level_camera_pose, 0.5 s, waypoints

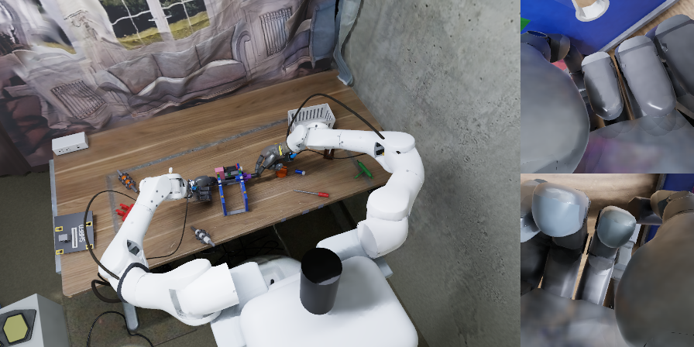R -10 1166 767, -44 63 -64, 2 -71 -71, 14, tips -45 -154 229, -45 -178 229, -8 -128 156, 13 -124 144, 20 -139 139. L -173 1172 735, 89 31 34, -32 95 -1, 0, tips -43 167 217, -45 171 217, -16 144 139, 0 148 130, 17 150 127. Camera 1238, 0 83 55, 100 0 0
R498791442456563436502429429014t500500500i500500500m500500500r500500500l500500500 L457793434589531534468595499000t500500500i500500500m500500500r500500500l500500500

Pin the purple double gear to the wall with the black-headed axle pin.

R497792442456563436502429429032t496508503i498495502 L457793433589530534468595499000
